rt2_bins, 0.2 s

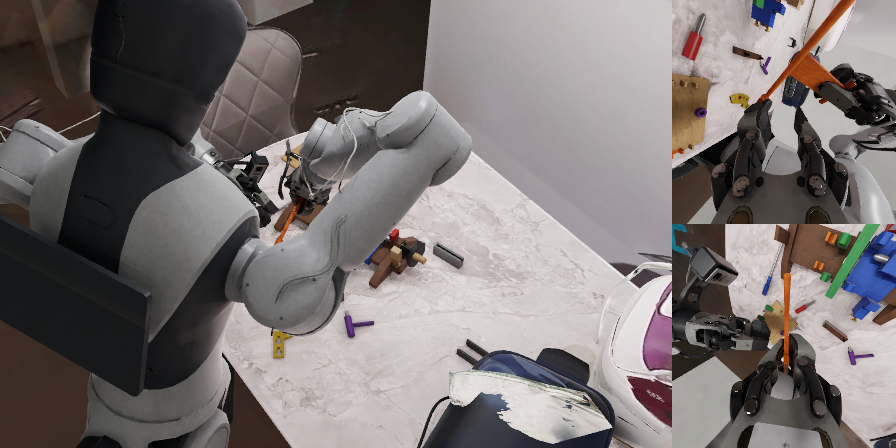R 393 -2 206, 17 42 -89, 22 -90 -38, 5. L 359 53 175, -2 -92 -40, 20 -39 90, 28. Camera -613 -669 1398, 60 35 -72, 50 -87 0

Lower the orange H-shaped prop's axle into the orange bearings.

0 118 123 127 152 114 138 255 126 126 132 125 154 139 199
